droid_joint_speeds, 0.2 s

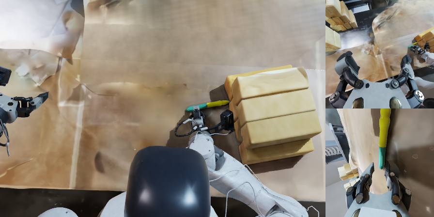R joints -66 -55 37 -118 62 35 -64, 432 -112 32, 78 4 -62, -60 -21 -77, 31. L joints 10 17 -66 -121 -27 11 -70, 355 354 507, 80 -20 -57, -25 -97 -1, 120. Camera 68 -7 1458, 25 1 -97, 5 -100 0

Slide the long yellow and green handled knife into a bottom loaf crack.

[-0.09, -0.01, 0.00, -0.26, 0.05, 0.11, -0.23, 0.67, 0.00, 0.00, 0.00, 0.00, 0.00, 0.00, 0.00, 0.00]
